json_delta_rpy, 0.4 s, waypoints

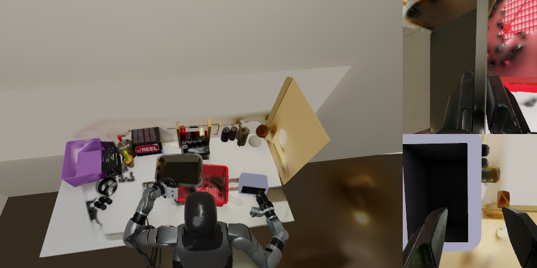R 217 -308 116, 95 26 -19, 20 -3 98, 53. L 263 117 159, 45 -68 -57, -77 3 -64, 9. Camera -113 28 1227, 54 -3 -84, -3 -100 2

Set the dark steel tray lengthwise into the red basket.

{"left": {"position": {"x": 1.6, "y": -27.9, "z": 0.6}, "rotation": {"roll": 2.4, "pitch": 0.1, "yaw": -3.0}, "grip": 0.00}}
